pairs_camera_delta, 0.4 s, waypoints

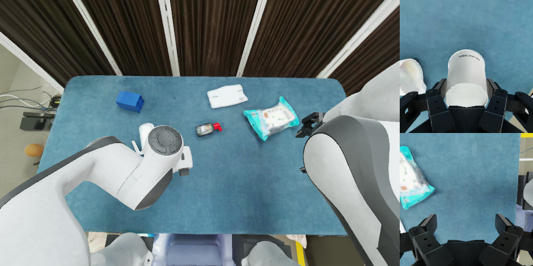R 269 51 479, 0 37 93, -6 93 -37, 85. L -150 143 656, -25 40 88, 18 92 -36, 58. Camera 775, 0 -36 -93

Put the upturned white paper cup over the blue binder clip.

L: position x=-8 y=+22 z=-6 rotation rx=+0.3 ry=+0.6 rz=-0.2 grip=-1
